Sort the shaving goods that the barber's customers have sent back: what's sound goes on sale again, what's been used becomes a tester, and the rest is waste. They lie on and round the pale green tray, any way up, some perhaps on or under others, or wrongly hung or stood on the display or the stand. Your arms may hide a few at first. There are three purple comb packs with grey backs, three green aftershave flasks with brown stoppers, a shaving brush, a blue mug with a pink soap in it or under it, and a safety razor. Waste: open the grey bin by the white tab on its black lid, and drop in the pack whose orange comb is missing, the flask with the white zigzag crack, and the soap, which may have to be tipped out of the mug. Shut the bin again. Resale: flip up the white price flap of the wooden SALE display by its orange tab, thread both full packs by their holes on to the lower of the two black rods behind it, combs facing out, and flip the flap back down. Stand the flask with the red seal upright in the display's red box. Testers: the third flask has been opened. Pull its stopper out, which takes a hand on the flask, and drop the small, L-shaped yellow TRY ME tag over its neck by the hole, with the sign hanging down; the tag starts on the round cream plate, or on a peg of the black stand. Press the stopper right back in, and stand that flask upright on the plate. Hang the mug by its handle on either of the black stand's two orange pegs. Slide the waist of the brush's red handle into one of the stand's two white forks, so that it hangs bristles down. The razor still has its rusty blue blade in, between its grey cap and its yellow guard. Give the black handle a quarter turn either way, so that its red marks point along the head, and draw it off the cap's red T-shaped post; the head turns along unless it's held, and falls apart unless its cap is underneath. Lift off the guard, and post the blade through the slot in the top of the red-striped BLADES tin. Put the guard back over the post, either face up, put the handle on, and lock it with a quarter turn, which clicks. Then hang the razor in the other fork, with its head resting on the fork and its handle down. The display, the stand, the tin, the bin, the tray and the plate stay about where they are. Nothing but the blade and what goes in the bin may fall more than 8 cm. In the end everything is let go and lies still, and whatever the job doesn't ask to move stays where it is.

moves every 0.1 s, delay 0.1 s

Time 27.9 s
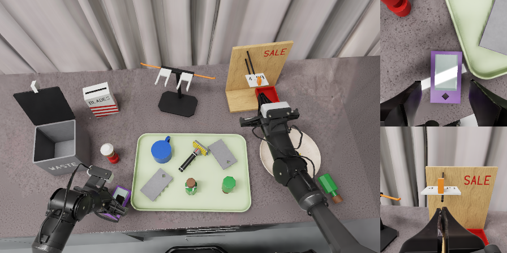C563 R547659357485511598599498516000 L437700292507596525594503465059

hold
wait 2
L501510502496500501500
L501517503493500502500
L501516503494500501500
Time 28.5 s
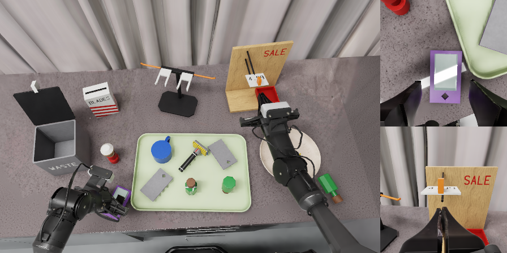C563 R547659357485511598599498516000 L437701291506597523594503465059

L502515504495500501500
L502513506497500500500
L502512506497500500500
L502511505497500500500
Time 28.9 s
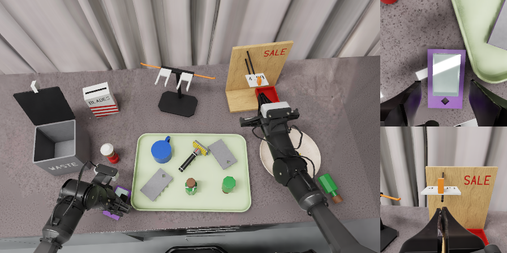C563 R547659357485511598599498516000 L437707292504599514594502465059

L502506503
L502505502
L501506501
L501508500
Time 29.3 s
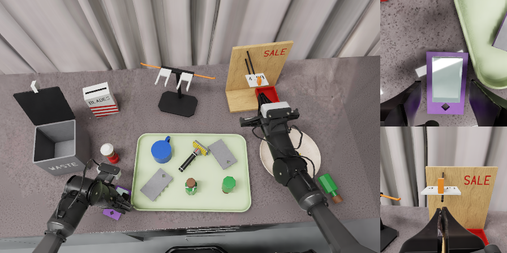C563 R547659357485511598599498516000 L437710293503599511594501465059

L502508500500500499500
L502505500
L502502501
L502500500
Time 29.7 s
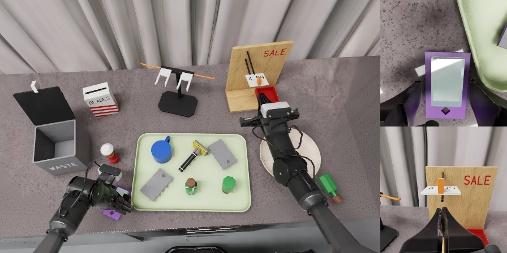C563 R547659357485511598599498516000 L437712292503599511594501465059

hold
L502500500
L502500501
L502499501
L501499500501501499467
L501499500500501499467
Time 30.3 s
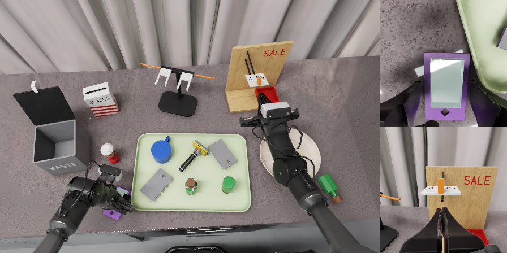C563 R547659357485511598599498516000 L437712292503599511594501465053

L500499500500501500480
L500499500501500500490
L499499501501500500490
L499499501500500500490
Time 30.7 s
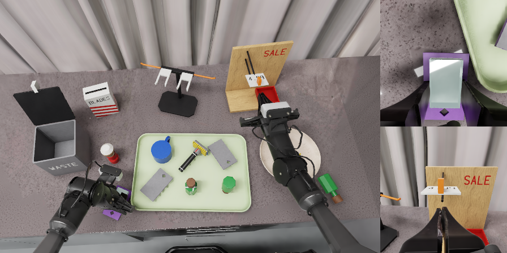C563 R547659357485511598599498516000 L438712292504599511593500464037

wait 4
L499489500
L498478499
L494467503506498501490
L491460508513497500490
L483451520520494501490
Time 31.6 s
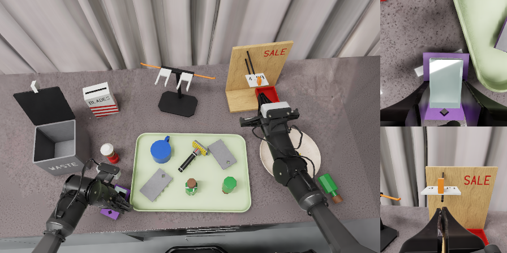C563 R547659357485511598599498516000 L437705293504599515593502464037

L476447527523491502490
L469446530521489504490
L467445532520488505490
L464445536518487506490
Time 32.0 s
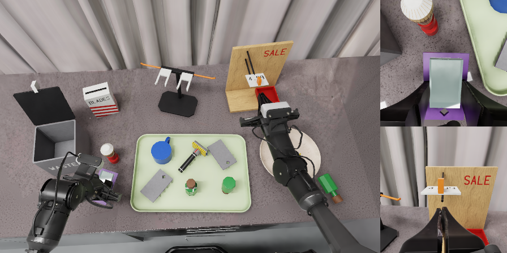C563 R547659357485511598599498516000 L430690301500593536596510474037

L462446539518486506490
L463457538514486506490
L465468536511487506490
L467473535510488505490
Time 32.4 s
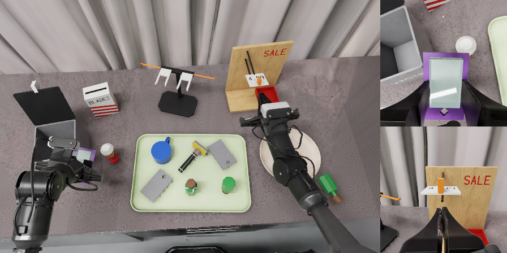C563 R547659357485511598599498516000 L419675311489586549598518490037

L475480527509491504490
L473482528509491504490
L469483532509490505490
L470483532509490505490
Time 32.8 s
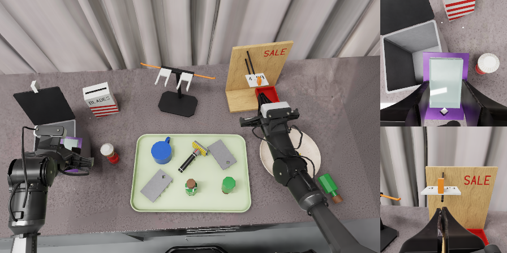C563 R547659357485511598599498516000 L409670319480584551598522503037

L468486531508489505490
L466488530507488504490
L473488524506491504490
L475491523506493504490
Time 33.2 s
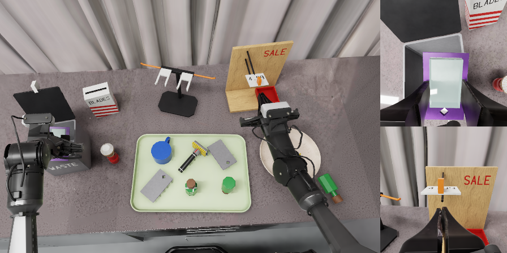C563 R547659357485511598599498516000 L401670325473583549596524513037

L477493521506493504490
L478493520507494504490
L484496515506495504490
L489497510506498504490
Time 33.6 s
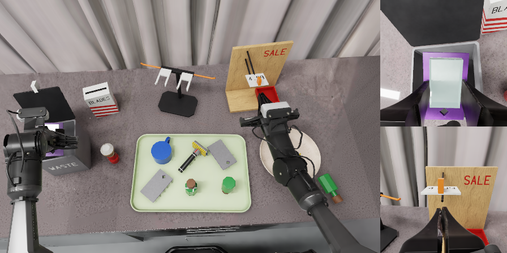C563 R547659357485511598599498516000 L396672329469583546595525519037

L492499507506499503490
L493500505505499503490
L494499505505499503490
L495497505505499503490
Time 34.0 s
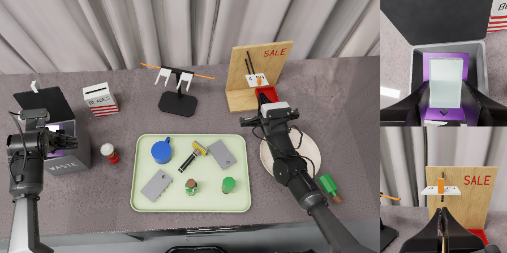C563 R547659357485511598599498516000 L395676329469584545595525520037

L494497505505499504490
L494496505505500504490
L495494506506500504490
L495491506506500503490
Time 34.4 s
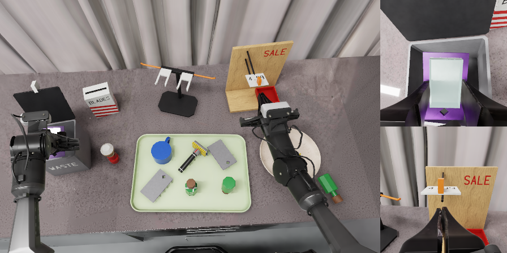C563 R547659357485511598599498516000 L394678329469584544595525520037

L495489506506500503521
L495488506506500504521
L495488506506500504514
L496488506506500503500
